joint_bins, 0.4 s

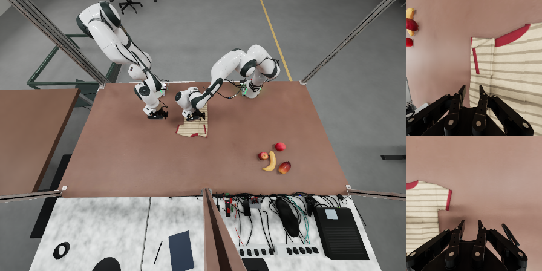R joints 72 -16 -53 -155 -21 144 37, 366 -369 123, 0 0 -100, 2 -100 0, 38. L joints -66 52 4 -66 11 94 -63, 354 -13 82, 1 47 -88, -4 -88 -47, 39. Camera 877 -12 1040, -35 1 -94, 1 100 0

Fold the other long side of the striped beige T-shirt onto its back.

129 129 128 129 129 128 128 109 128 130 128 136 128 122 129 108
